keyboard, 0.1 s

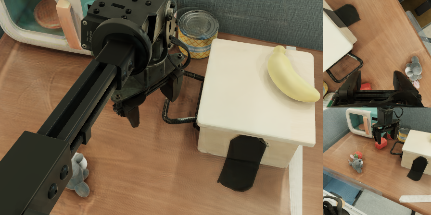R -14 441 290, -1 100 -1, -77 -1 -64, 55. Camera 579, 0 84 54, 100 0 0

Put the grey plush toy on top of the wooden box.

> a24 f11 s8 q2
